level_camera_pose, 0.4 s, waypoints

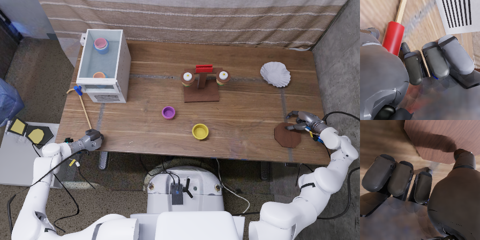R 608 1204 470, -42 91 0, -39 -18 -90, 54, tips -54 -133 234, -55 -198 235, -22 -142 136, 2 -144 130, 17 -149 127. L -448 1205 393, -38 62 69, 89 5 45, 45, tips -76 142 216, -74 196 217, -40 149 120, -16 154 117, 1 158 112. Camera 1221, 1 93 38, 100 -1 0
R652801367458591500461482410054t500500500i500500500m500500500r500500500l500500500 L388801348462562569589505545045t500500500i500500500m500500500r500500500l500500500

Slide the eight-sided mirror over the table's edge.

R651802360457590498463480409053 L388801348462562569589505545048
